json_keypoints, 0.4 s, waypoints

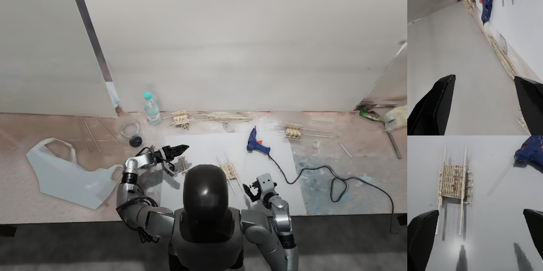R 188 -191 112, 74 35 -57, 40 -92 -6, 77. L 319 90 137, 43 -87 -26, 14 34 -93, 55. Camera -116 26 1069, 47 -1 -88, 1 -100 2
{"right": {"points": [99.8, -233.9, 181.2, 169.1, -146.8, 115.1, 207.7, -236.2, 109.6]}, "left": {"points": [267.4, 193.8, 167.4, 324.0, 102.6, 102.0, 313.9, 77.1, 171.3]}}

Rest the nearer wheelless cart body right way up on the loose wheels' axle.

{"right": {"points": [102.5, -207.0, 155.7, 172.9, -121.6, 90.2, 209.5, -206.2, 84.4]}, "left": {"points": [289.9, 187.6, 157.3, 345.3, 81.9, 113.6, 324.3, 70.9, 193.9]}}
